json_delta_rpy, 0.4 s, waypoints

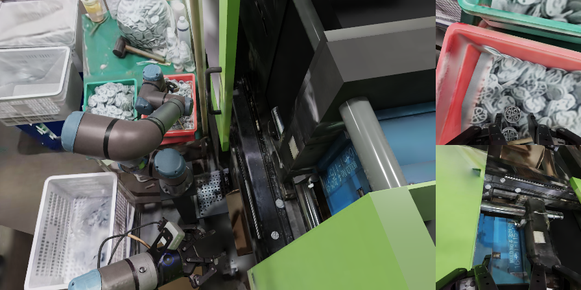R 116 -73 558, 84 22 -50, -26 97 0, 52. L -1 633 67, 3 0 -100, -10 99 0, 42. Camera 103 -173 1318, 8 43 -90, 98 -18 0

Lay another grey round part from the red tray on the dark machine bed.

{"right": {"position": {"x": 0.0, "y": 0.0, "z": 0.1}}, "left": {"position": {"x": -1.5, "y": -1.3, "z": -25.6}, "rotation": {"roll": 0.0, "pitch": 0.0, "yaw": 0.1}, "grip": 0.47}}
